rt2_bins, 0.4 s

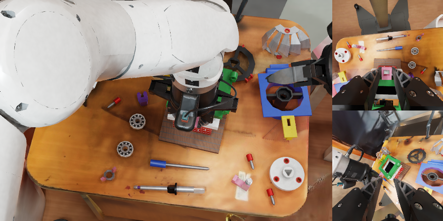R 436 -179 228, 20 74 -65, 34 -67 -66, 30. L 410 -36 132, -10 2 -100, 26 96 -1, 24. Camera 95 19 924, 39 -1 -92, -2 -100 0

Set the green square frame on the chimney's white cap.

0 128 128 128 128 128 128 160 128 128 122 128 128 128 255
